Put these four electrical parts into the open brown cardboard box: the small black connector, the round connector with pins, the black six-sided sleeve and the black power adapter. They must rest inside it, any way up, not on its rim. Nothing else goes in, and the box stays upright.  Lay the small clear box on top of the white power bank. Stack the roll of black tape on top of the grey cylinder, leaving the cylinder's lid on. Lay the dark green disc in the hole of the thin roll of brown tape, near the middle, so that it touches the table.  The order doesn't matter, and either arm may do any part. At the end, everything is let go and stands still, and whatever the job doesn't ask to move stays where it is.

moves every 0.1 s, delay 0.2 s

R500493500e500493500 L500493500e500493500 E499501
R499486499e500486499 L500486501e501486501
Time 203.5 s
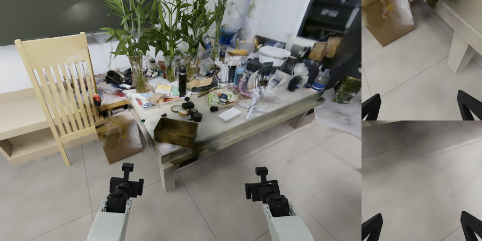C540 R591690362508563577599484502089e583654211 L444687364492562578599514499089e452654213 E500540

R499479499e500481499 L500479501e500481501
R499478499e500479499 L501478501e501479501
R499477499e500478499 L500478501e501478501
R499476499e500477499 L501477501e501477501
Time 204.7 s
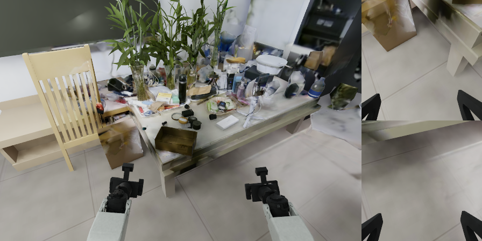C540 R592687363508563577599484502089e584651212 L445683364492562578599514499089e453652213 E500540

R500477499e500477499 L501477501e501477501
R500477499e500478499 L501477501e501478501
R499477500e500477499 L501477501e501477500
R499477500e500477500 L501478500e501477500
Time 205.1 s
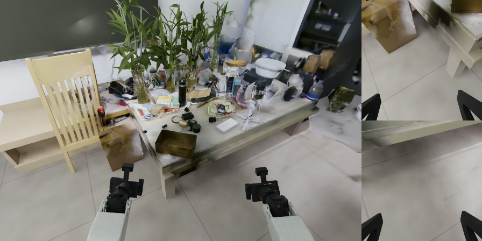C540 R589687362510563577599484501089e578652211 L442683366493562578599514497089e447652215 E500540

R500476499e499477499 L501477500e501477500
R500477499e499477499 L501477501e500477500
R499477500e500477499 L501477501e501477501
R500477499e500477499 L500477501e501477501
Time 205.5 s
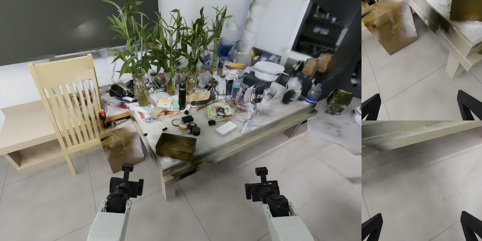C540 R590689365509563577599484502089e582653214 L443685367492562578599514499089e451654216 E500540

R500477499e500477499 L500477500e500477500
R499477499e500477499 L501477500e501477500
R499477500e500477499 L500477500e501477500
R499478499e500477499 L500477501e500478501
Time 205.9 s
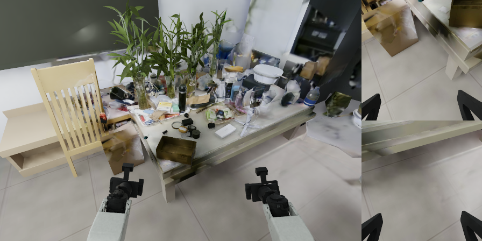C540 R587683366508563577599484503089e580648215 L440680366491562578599514499089e449649215 E500540

R500481499e500482499 L501481501e501482501
R500488499e500488499 L501488501e501488501
R500495499e499493499 L501495500e501493500
R499498499e499495499 Le501495500
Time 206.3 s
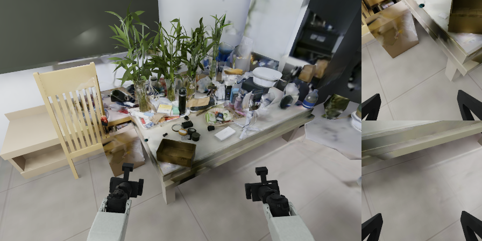C540 R588689363509562578599484502089e579655212 L441686366493562578599514498089e448655214 E500540

Re500495500 Le501495500
Re500495499 Le500495500
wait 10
L500498500
hold
L499498500
L499498500 B505499503
L500498500 B510497505
L500498500 B514495507
L500498500 B517494508
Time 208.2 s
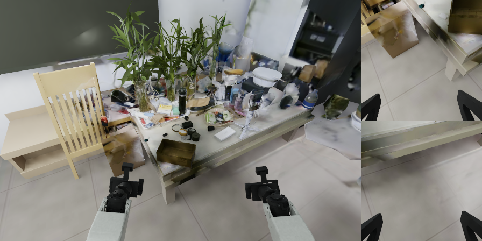C540 R590688365509563577599484502089e582654214 L444685367493562578599514498089e451654216 E500540

B518493508
L500498500 B519493508
L500498500 B519493508
L500498500 B519493508
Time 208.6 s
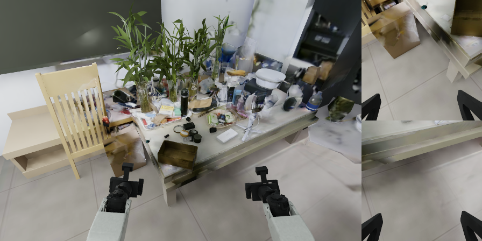C541 R591689358508563578599484503089e584655207 L445686359492562578599514499089e453656208 E500540

L500498500 B519493508
L500498500 B519493509
L500498500 B518492509
L500498500 B518492508
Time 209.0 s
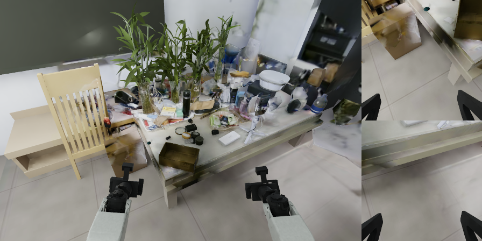C540 R589689364509563578599484502089e581655213 L443686366492562578599514498089e449655215 E500540

L500498500 B518492508
L500498501 B518493508
L501498500 B519493508
B519493508
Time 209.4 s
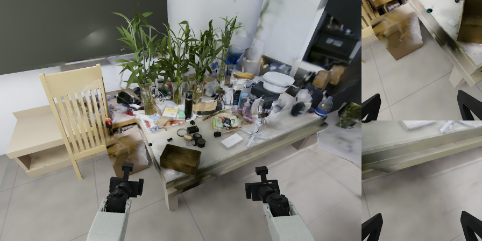C541 R588692364507563578599484503089e581658213 L441689364491562578599514500089e450658213 E500540

B519493508
L500498500 B519493508
L500498501 B518493509
L500498501 B518492508
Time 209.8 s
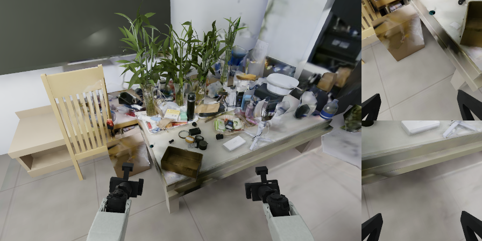C540 R591683364509563577599484501089e581649213 L444680367493562578599514498089e450649216 E500540

B518492509
B519492508
B519493508
B519493508
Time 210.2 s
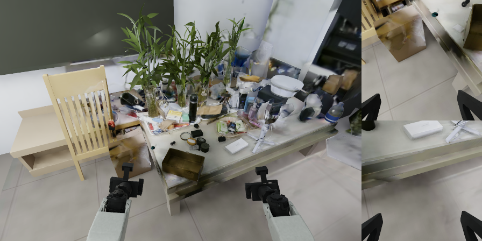C540 R590690364508563578599484503089e582656213 L443687365492562578599514499089e451656214 E500540

L500498500 B519493508
B518493509
B518492508
B518492508
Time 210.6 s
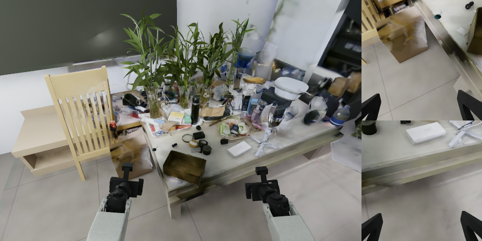C540 R591688364508563578599484503089e584654214 L445685365492562578599514499089e453654214 E500540

L500498500 B518492508
B519493508
L500498500 B519493509
L500498500 B519493508
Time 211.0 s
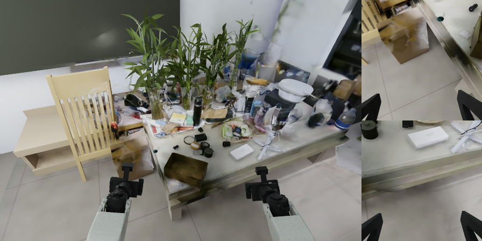C540 R589688363508563578599484502089e581654213 L442685365492562578599514499089e450655214 E500540

B519493508
B518492508
L500498500 B518492508
L500498500 B518492508
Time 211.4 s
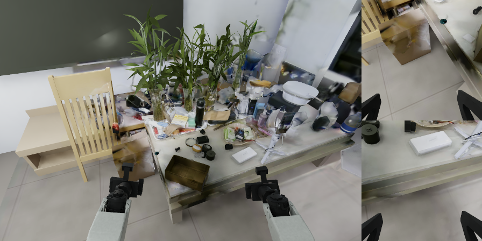C540 R588690363508563578599484502089e580656212 L442687365492562578599514499089e449656214 E500540

B519493508
L500498500 B519493509
B519493509
B519493509
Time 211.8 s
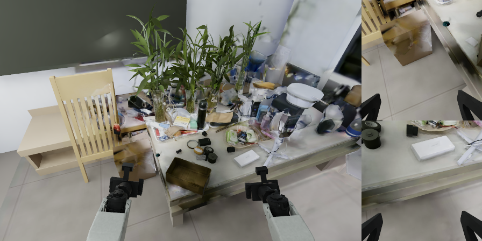C540 R586690365509563577599484502089e577656215 L439687368493562578599514498089e446656217 E500540

B518492508
B518492508
L500498500 B518492508
B518493508
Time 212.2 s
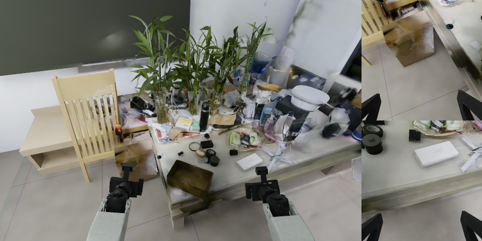C540 R589686366509563577599484502089e580652215 L443683368493562578599514498089e449652217 E500540

B518493508
B518493508
L500498500 B519492508
B519492508
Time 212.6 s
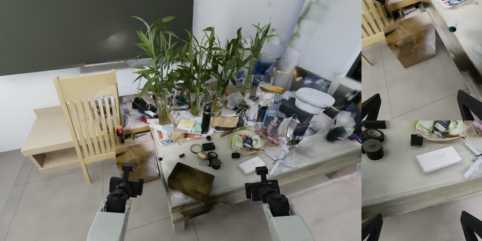C540 R591688362508563578599484502089e583654211 L445685363492562578599514499089e452654212 E500540

B519492508
B519492508
L500498500 B518493509
B518493509
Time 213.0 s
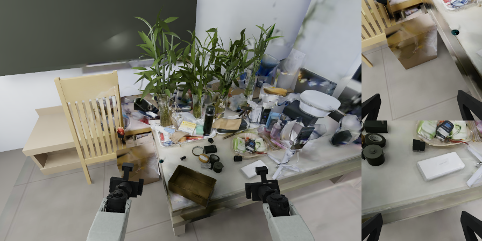C540 R589690364508563578599484503089e581656213 L442687365492562578599514499089e450656214 E500540

B518493509
L500498500 B518492508
L500498500 B518492508
B518492508
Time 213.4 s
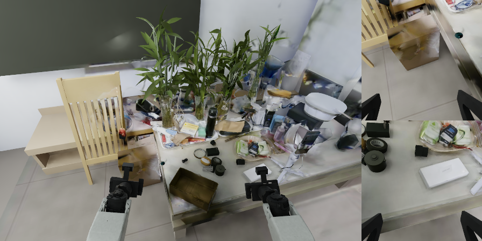C540 R591684363508563578599484502089e583650212 L444681365492562578599514499089e452650214 E500540

L500498500 B518493508
B519493508
L500498500 B519493508
L500498500 B519492508
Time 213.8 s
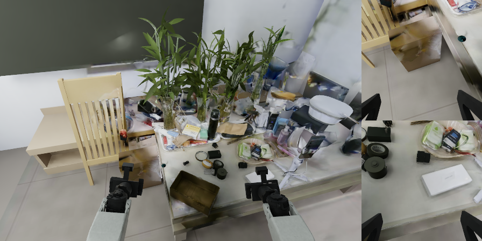C540 R587686365508563578599484503089e580652214 L441683366492562578599514499089e449652215 E500540

L500498500 B518492508
L500498500 B518492508
L500498500 B518492508
L500498500 B518493508
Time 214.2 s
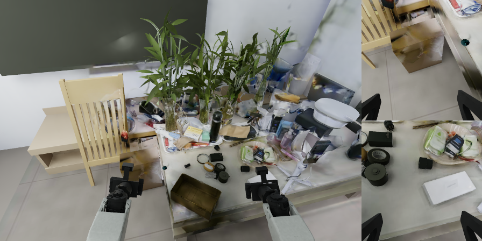C540 R589690366508563578599484503089e583656215 L443687366491562578599514500089e452656215 E500540

L500498501 B518493509
L500498500 B518493509
B518492508
B518492508
